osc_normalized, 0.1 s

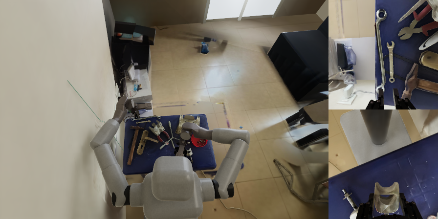R 271 -90 83, -32 13 -94, 38 92 0, 47. L 604 207 126, 15 -16 -97, -99 -7 -14, 18. Camera -83 26 1348, 51 -2 -86, -6 -100 -2

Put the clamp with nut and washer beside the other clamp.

[-0.038, -0.127, -0.006, 0.001, -0.008, 0.154, 0.94, 0.000, 0.000, 0.000, 0.000, 0.000, 0.000, 0.51]
